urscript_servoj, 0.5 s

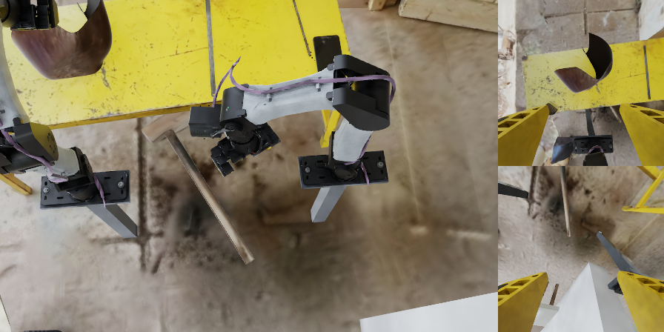R joints 81 89 56 -62 -3 52, 30 -81 65, -6 -8 -99, 48 -88 4, 94. L joints 12 77 98 -83 6 11, 277 349 313, 48 0 -88, -2 -100 -1, 94. Camera -376 -51 1208, 32 -3 -95, -8 -100 0
servoj([1.4078, 1.5540, 0.9742, -1.0818, -0.0505, 0.9067]) # right
rq_move(0) # right
servoj([0.2027, 1.3444, 1.7042, -1.4449, 0.1023, 0.1943]) # left
rq_move(0) # left

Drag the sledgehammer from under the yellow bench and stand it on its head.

servoj([1.6751, 1.9900, 0.7435, -0.3501, -0.0556, 1.1846]) # right
